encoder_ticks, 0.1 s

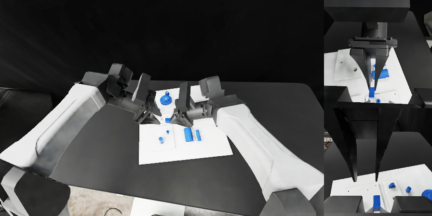R joints 16 124 100 -35 -60 -53, 438 12 110, 2 91 -42, 100 -2 -1, 9. L joints -10 121 114 -68 55 73, 421 62 155, 0 -83 -55, -100 -1 1, 31. Camera 188 -39 598, 53 17 -83, 13 -98 -12
2229,3454,3191,1655,1362,1442,9,1939,3427,3344,1270,2677,2874,31

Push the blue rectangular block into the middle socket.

2229,3454,3191,1655,1362,1442,0,1932,3450,3328,1322,2693,2855,32
